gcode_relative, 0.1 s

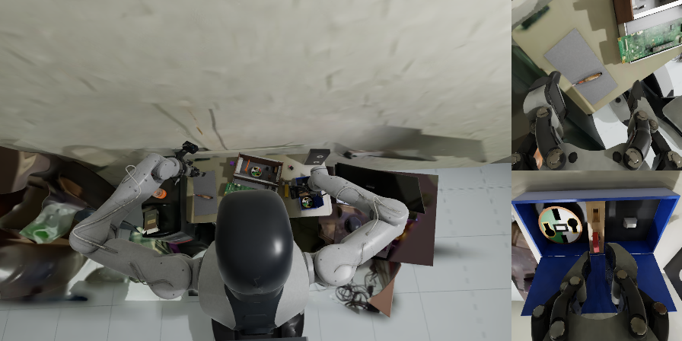R 349 -308 24, 0 0 -100, 99 11 0, 17. L 433 260 206, 21 -36 -91, -51 -83 21, 77. Camera 70 -22 1280, 31 0 -95, -5 -100 -2

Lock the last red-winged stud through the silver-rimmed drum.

T1 G91 G1 X-0.6 Y0.2 Z-3.7 A0.0 B0.1 C0.5 S17.9
T2 G91 G1 X0.0 Y0.0 Z0.0 A0.0 B0.0 C0.0 S77.5
